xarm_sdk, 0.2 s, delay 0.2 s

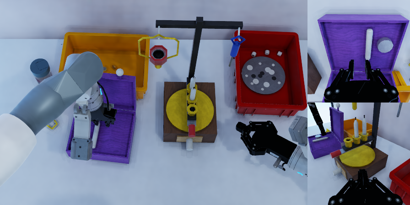R 502 -102 118, 55 81 -18, 83 -56 0, 0. L 522 236 82, 8 -6 -99, 13 99 -5, 23. Camera 97 94 1056, 44 1 -90, 3 -100 0
right.set_servo_cartesian([502.0, -102.0, 118.1, 178.5, -79.6, 57.2])
right.set_gripper_position(0)
left.set_servo_cartesian([521.7, 235.8, 81.7, -176.9, 5.1, 172.7])
left.set_gripper_position(267)

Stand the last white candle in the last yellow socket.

right.set_servo_cartesian([502.0, -102.0, 118.2, 178.3, -79.7, 57.4])
left.set_servo_cartesian([522.9, 250.4, 77.7, -179.5, 0.8, 173.9])
left.set_gripper_position(271)
